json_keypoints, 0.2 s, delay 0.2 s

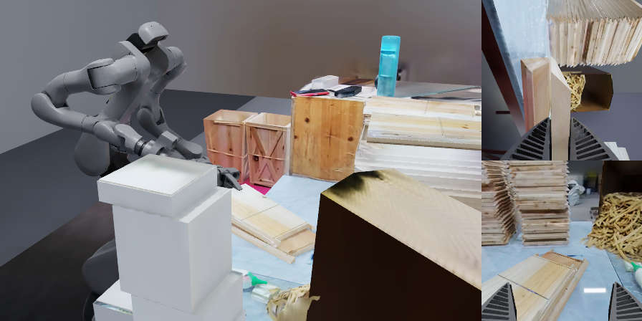R 340 -250 193, 93 2 -36, 1 -100 -2, 119. L 368 -11 59, 77 -64 0, 0 0 100, 22. Camera 980 -1668 833, -32 88 -34, 94 34 0
{"right": {"points": [228.7, -252.2, 236.6, 339.7, -180.6, 194.4, 341.2, -319.3, 191.4]}, "left": {"points": [275.3, 65.6, 59.6, 367.7, -11.0, 80.5, 367.7, -10.9, 38.3]}}

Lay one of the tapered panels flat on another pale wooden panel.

{"left": {"points": [275.3, 58.0, 58.7, 367.8, -18.5, 69.1, 367.9, -18.5, 49.1]}}
